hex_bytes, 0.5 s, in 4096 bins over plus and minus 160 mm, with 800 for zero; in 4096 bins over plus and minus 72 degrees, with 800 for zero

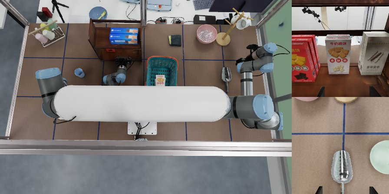R 817 1374 594, -13 99 3, 99 13 0, 87. L -190 1493 727, 2 47 88, 100 1 -2, 87. Camera 1611, 1 98 22, 100 -1 0

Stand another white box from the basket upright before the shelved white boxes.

8008008008008008000148F5CA928280147E7FC000
